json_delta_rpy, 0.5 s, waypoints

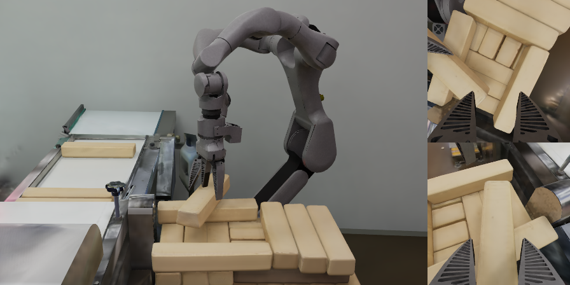R 475 242 144, 31 39 -87, 78 -62 0, 98. L 517 426 232, 0 0 -100, -10 100 0, 90. Camera 977 1682 876, -33 -88 -34, -94 35 0

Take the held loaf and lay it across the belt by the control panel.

{"right": {"position": {"x": 0.3, "y": 1.1, "z": -6.5}, "rotation": {"roll": -0.2, "pitch": 0.3, "yaw": 0.1}, "grip": 0.70}, "left": {"position": {"x": 0.1, "y": 0.0, "z": 0.0}, "rotation": {"roll": 0.0, "pitch": -0.1, "yaw": 0.0}, "grip": 0.74}}
